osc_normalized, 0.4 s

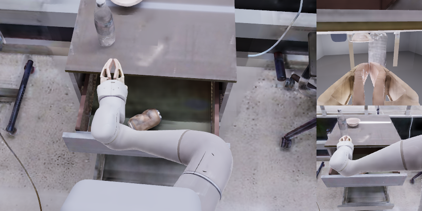R 672 147 68, 99 13 -7, -13 99 2, 0. Camera -53 -69 1121, 48 4 -88, 9 -100 0

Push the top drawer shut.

[-0.287, -0.137, -0.128, -0.014, 0.294, -0.010, 1.00]
